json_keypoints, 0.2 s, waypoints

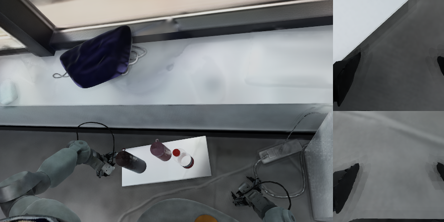R 317 -24 7, 29 62 -73, 91 -42 0, 92. L 148 588 13, -1 -8 -100, -98 22 -1, 92. Camera 205 -144 1260, 23 42 -88, 41 -86 -31
{"right": {"points": [282.1, -98.8, 94.2, 265.6, -0.8, 6.6, 367.6, -47.4, 7.1]}, "left": {"points": [148.7, 597.3, 132.3, 93.2, 600.1, 12.0, 202.7, 575.5, 13.2]}}

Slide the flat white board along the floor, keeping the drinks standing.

{"right": {"points": [281.9, -98.9, 94.3, 265.5, -0.8, 6.8, 367.5, -47.4, 7.2]}, "left": {"points": [166.1, 608.5, 131.8, 109.6, 608.7, 12.0, 219.6, 586.9, 12.6]}}
